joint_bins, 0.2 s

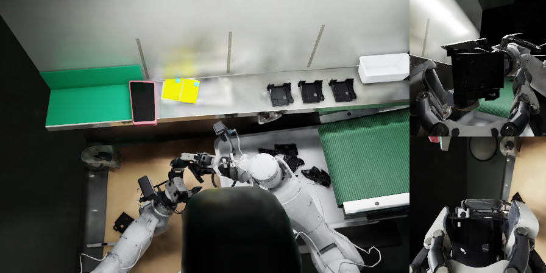R joints -52 -69 56 -105 13 36 41, 458 64 323, 37 88 -31, 6 -36 -93, 79. L joints 63 -68 -43 -71 67 -34 71, 417 56 332, 31 -57 76, -93 -36 11, 99. Camera 7 25 1315, 47 -2 -88, -8 -100 -2

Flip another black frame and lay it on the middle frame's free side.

132 132 130 130 129 128 133 82 133 145 127 118 131 124 126 211
